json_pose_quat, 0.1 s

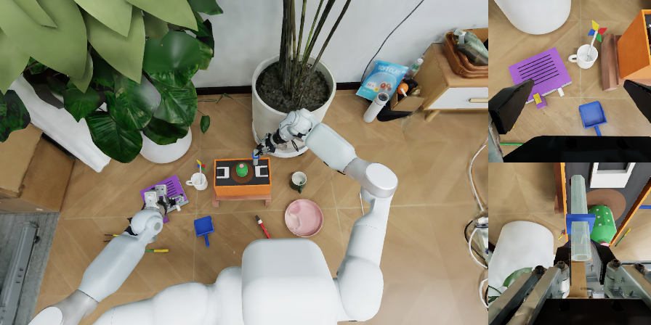R 606 -4 380, 0 59 -80, -100 2 2, 22. L 422 383 391, 61 -1 -79, -2 -100 0, 100. Camera 44 59 1506, 41 0 -91, -5 -100 -2
{"right": {"position": [0.606, -0.004, 0.380], "rotation": [0.217, -0.664, 0.680, 0.224], "gripper": 0.022}, "left": {"position": [0.422, 0.383, 0.391], "rotation": [0.004, 0.946, -0.010, 0.325], "gripper": 0.100}}

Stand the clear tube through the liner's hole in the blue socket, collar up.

{"right": {"position": [0.606, -0.005, 0.372], "rotation": [0.218, -0.664, 0.680, 0.223], "gripper": 0.000}, "left": {"rotation": [0.005, 0.946, -0.010, 0.325]}}
